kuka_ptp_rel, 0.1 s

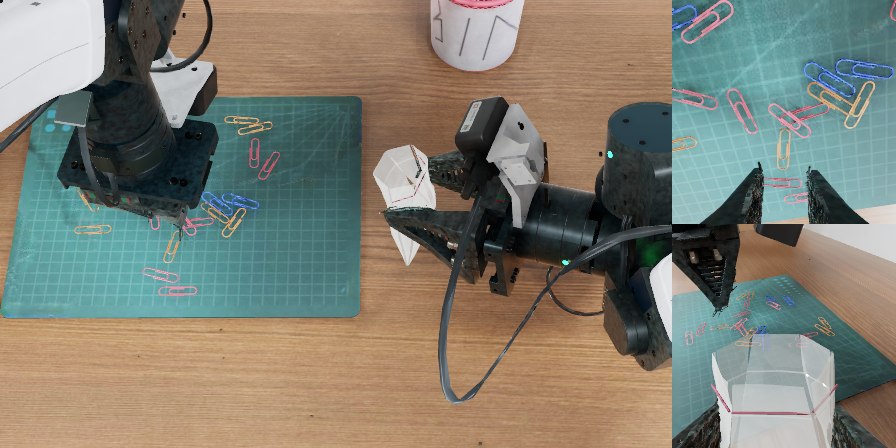R joints 13 120 40 59 -53 -15, 372 -19 74, 35 91 -21, 93 -37 -4, 48. L joints -11 113 80 -53 1 0, 371 178 53, 5 -3 -100, -17 -99 2, 23. Camera -22 7 715, 50 5 -87, 4 -100 -3

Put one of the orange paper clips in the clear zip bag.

R: PTP_REL {A1 -0.02, A2 0.66, A3 0.36, A4 0.79, A5 -0.49, A6 0.03}
R: GRIP(42.8)
L: PTP_REL {A1 -0.01, A2 0.22, A3 -0.27, A4 0.69, A5 0.02, A6 0.33}
L: GRIP(21.9)
